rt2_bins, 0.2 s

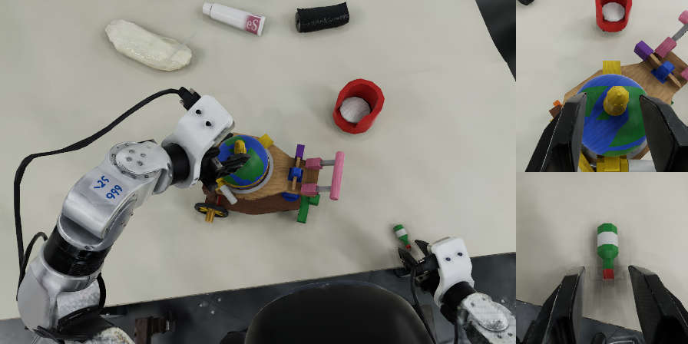R 180 -236 15, 78 20 -59, 24 -97 -1, 32. L 329 50 205, 42 -69 -59, -85 -52 0, 39. Camera 94 49 686, 37 -5 -93, -13 -99 0

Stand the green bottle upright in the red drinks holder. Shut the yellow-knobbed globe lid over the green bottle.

0 130 129 126 128 127 128 158 130 126 126 128 128 128 141
